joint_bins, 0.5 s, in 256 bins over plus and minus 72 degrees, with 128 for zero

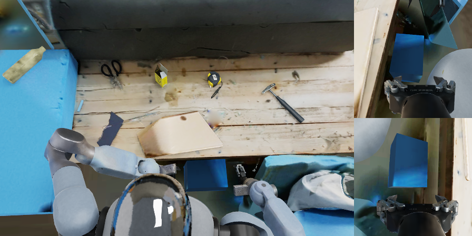R joints -87 34 11 100 -37 -4 -27, 281 -331 -38, 38 18 -91, 90 17 41, 103. L joints 6 -59 88 -100 -57 26 -13, 238 -56 -23, 6 -49 -87, -98 -19 4, 88. Camera 26 -34 1364, 36 2 -93, 9 -100 1

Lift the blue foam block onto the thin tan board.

130 130 126 125 127 129 129 255 129 125 131 135 133 123 131 217
